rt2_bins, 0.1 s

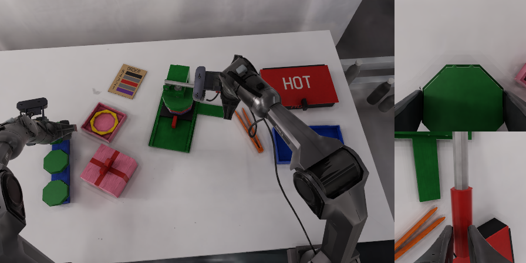R 444 -121 145, 43 -7 -90, 87 -23 43, 12. L 402 383 49, 41 5 -91, 11 -99 0, 69. Camera -3 0 860, 42 -3 -91, -7 -100 0

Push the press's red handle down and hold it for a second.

0 128 128 128 128 128 128 228 128 128 128 128 128 128 118
